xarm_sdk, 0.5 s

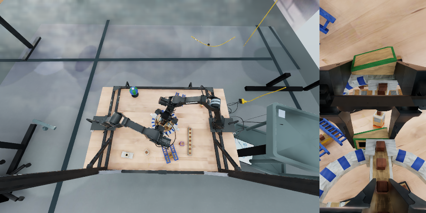R -17 2 111, -67 38 -64, 49 87 0, 13. L -109 35 80, 25 -12 -96, 48 88 1, 63. Camera -290 22 1046, 41 1 -91, 2 -100 0
right.set_servo_cartesian([-16.7, 1.5, 110.8, 179.9, -49.9, 150.7])
right.set_gripper_position(143)
left.set_servo_cartesian([-109.0, 35.0, 80.3, 179.1, 16.2, 151.0])
left.set_gripper_position(673)

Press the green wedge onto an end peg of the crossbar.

right.set_servo_cartesian([-16.6, 1.7, 110.8, 180.0, -49.9, 150.6])
right.set_gripper_position(0)
left.set_servo_cartesian([-101.2, 31.0, 81.4, 179.4, 16.6, 151.1])
left.set_gripper_position(235)
